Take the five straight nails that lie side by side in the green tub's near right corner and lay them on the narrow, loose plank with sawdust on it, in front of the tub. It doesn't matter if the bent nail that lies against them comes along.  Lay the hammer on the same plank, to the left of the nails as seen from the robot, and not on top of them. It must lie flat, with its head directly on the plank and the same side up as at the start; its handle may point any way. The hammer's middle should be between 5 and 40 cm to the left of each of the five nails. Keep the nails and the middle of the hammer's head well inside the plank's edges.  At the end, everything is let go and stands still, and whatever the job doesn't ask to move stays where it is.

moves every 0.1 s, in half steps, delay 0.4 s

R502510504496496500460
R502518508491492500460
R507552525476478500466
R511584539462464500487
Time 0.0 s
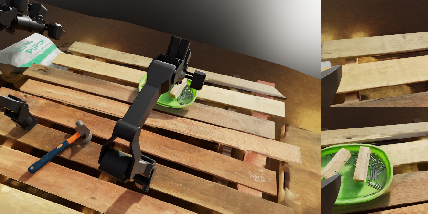C554 R522632385530567567591500459079 L384629451534564569590498457086

R513612547449452499506
R514620549446450499500
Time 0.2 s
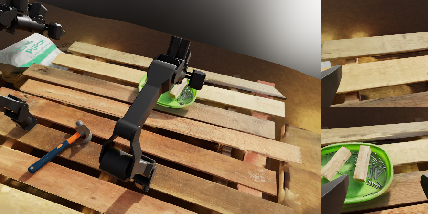C554 R522634386529569566592499461050 L384629451534564569590498457086

R514626544445448499500
R513628538445448501500
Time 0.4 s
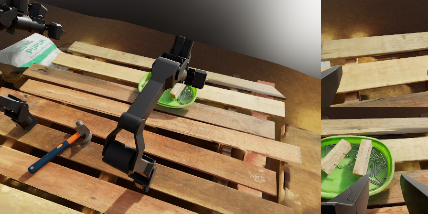C554 R523642389521577560596495472038 L384629451534564569590498457086

R512626530445450501500
R509626524446450499500
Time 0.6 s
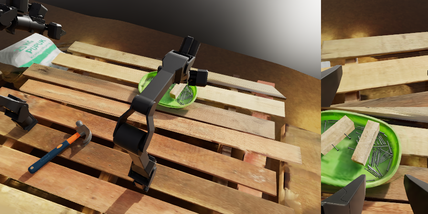C554 R525657395509589544600492496037 L384629451534564569590498457086

R507604515455460499500
R503584507464468499500
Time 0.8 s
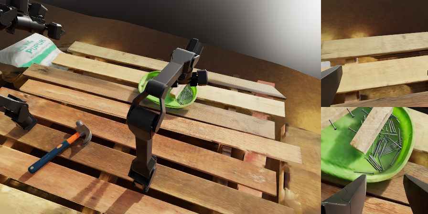C554 R526670398501596528599494516037 L384629451534564569590498457086

R501548502479482499500
R501524502491490500500
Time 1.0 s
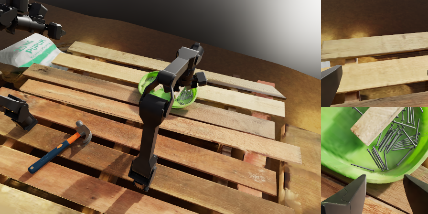C554 R527679400499599514596497529037 L384629451534564569590498457086

R499506503
hold
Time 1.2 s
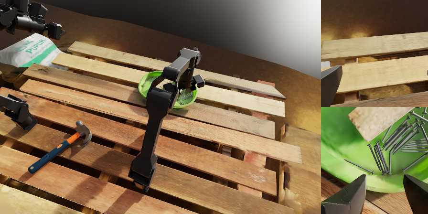C554 R527689400498600499591502542037 L384629451534564569590498457086

hold
hold
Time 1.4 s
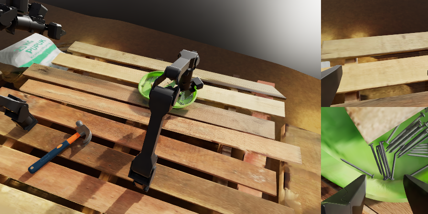C554 R527691401498600497590503544037 L384629451534564569590498457086

R498504501
R500508500
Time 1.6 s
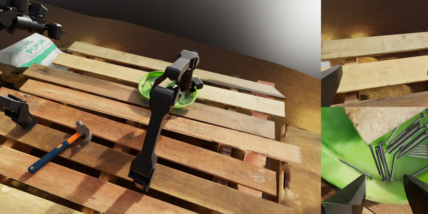C554 R527691401498600497590503544037 L384629451534564569590498457086

R500520500
R500528500
R500532500
R500530500
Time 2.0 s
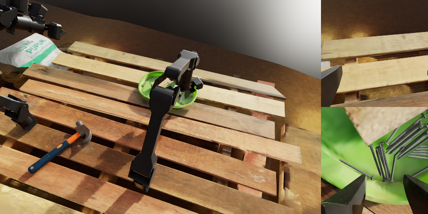C554 R527692401498600497590503544037 L384629451534564569590498457086

R500524500
R500516500
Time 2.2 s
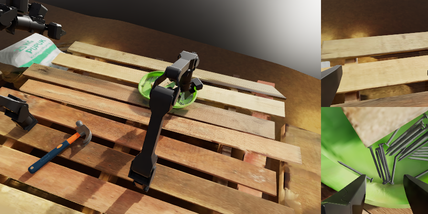C554 R527695401498600497590503544037 L384629451534564569590498457086

R499508498
R500504500
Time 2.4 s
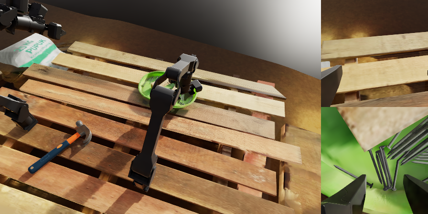C554 R527697401498600497590503544037 L384629451534564569590498457086

hold
hold
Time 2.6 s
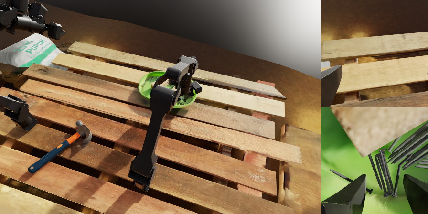C554 R527699401498600497590503544037 L384629451534564569590498457086

hold
hold
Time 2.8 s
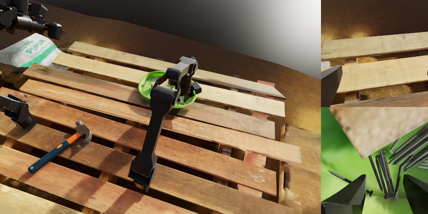C554 R527700401498600497590503544037 L384629451534564569590498457086

R500504500
R500506500
R499508498
R500500500
R500500500
R502500499
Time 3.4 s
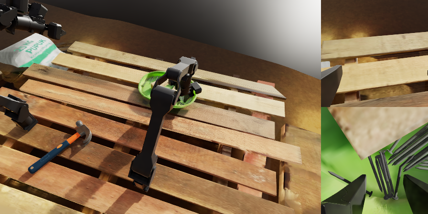C554 R527700401498600497590503544037 L384629451534564569590498457086

hold
hold
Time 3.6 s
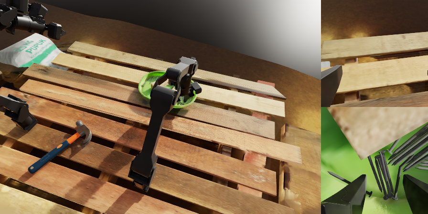C554 R527700401498600497590503544037 L384629451534564569590498457086

R500502500500500500494
R499504498500500500494
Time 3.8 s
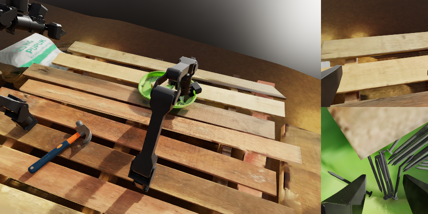C554 R527700401498600497590503544037 L384629451534564569590498457086

R500502500500500500492
hold
R497500499500500500490
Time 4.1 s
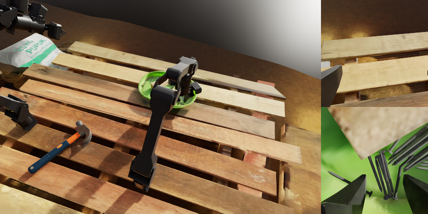C554 R527700401498600497590503544031 L384629451534564569590498457086

hold
R499500498500500500490
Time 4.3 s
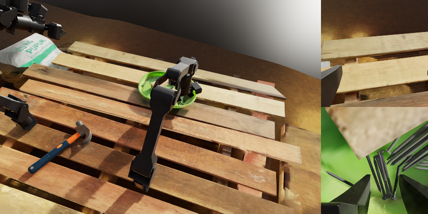C554 R527700401498600497590503544029 L384629451534564569590498457086

hold
R497500499500500500492
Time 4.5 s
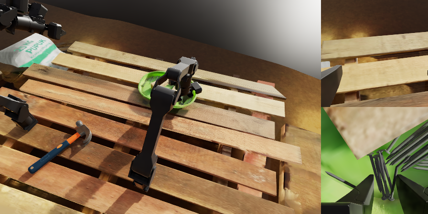C554 R527700401498600497590503544023 L384629451534564569590498457086

hold
R497500499500500500490
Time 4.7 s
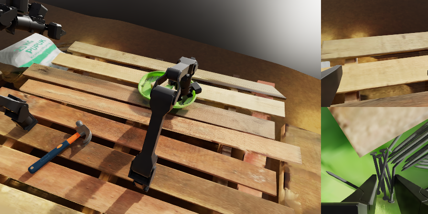C554 R527700401498600497590503544013 L384629451534564569590498457086

R497500499500500500493
R498498501500500500495
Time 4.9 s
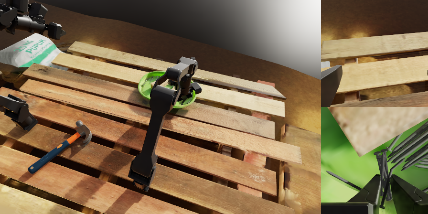C554 R527700401498600497590503544011 L384629451534564569590498457086

R500500500500500500495
R500496500500500500495
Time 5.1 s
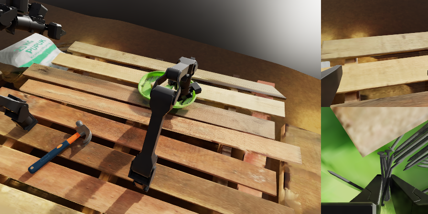C554 R527700400498600497590503544005 L384629451534564569590498457086

R500494500
R499476498
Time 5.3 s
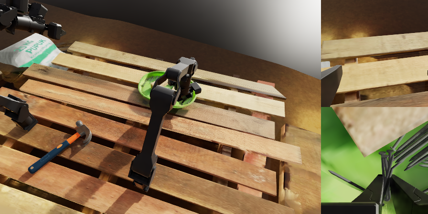C554 R526700400498600497590503544005 L384629451534564569590498457086

R499456498
R491436486502498499496
R485424476502496499496
R467438453500476500496
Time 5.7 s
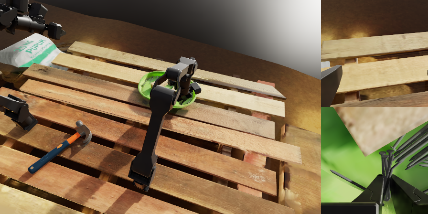C554 R526699400498600496590504544005 L384629451534564569590498457086

R455456437500458500496
R447490428499450498496
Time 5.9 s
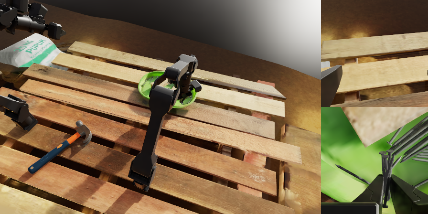C554 R526693399498600497589503545005 L384629451534564569590498457086

R445508429501452497496
R449534438501452497496
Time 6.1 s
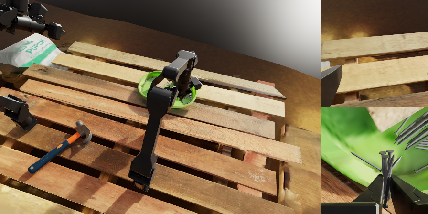C554 R521685393497600496585504553005 L384629451534564569590498457086

R456546448502452499496
R471558467500460500496
